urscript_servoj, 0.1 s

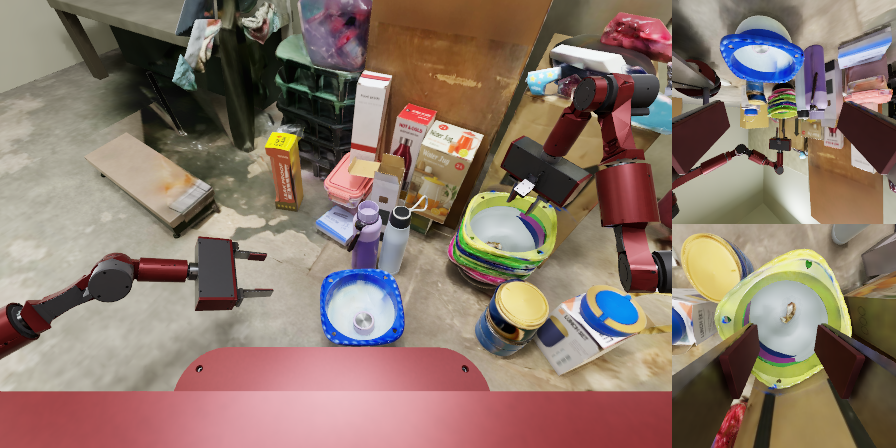R joints 161 -68 -108 -54 26 119 -124, 638 -462 363, 4 -5 -100, 84 54 1, 46. L joints -101 -57 140 -112 -62 37 -142, 486 163 281, 24 -85 -47, 96 27 1, 92. Torso joints 36. Base. Camera 91 -2 928, 65 -1 -76, 0 -100 1
servoj([2.8152, -1.1782, -1.8856, -0.9408, 0.4484, 2.0827, -2.1636]) # right
rq_move(129) # right
servoj([-1.7654, -1.0000, 2.4387, -1.9485, -1.0782, 0.6373, -2.4795]) # left
rq_move(0) # left
set_torso([0.036])
set_base([0.000, 0.000, 0.0000])

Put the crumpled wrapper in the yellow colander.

halt
